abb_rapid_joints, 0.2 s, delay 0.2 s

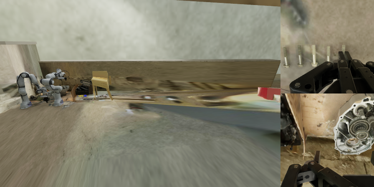R joints -3 -63 -8 -160 -4 127 -8, 352 -363 418, 51 -1 -86, 1 100 -1, 88. L joints -59 8 -14 -163 -2 170 -72, 97 -28 18, -5 0 -100, -1 100 0, 5. Camera -2819 -1555 1229, 92 -17 -36, -19 -98 0
T_ROB_R: MoveAbsJ [-2.9,-63.5,-8.2,-159.7,-3.7,127.0,-7.9], vmax, fine, tool0;
T_ROB_R: g_MoveTo 88.4;
T_ROB_L: MoveAbsJ [-58.8,7.7,-13.6,-163.5,-1.8,169.5,-71.8], vmax, fine, tool0;
T_ROB_L: g_MoveTo 5.3;

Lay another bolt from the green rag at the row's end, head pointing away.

T_ROB_L: MoveAbsJ [-58.8,7.1,-13.7,-163.7,-1.8,169.5,-71.7], vmax, fine, tool0;
T_ROB_L: g_MoveTo 0.0;
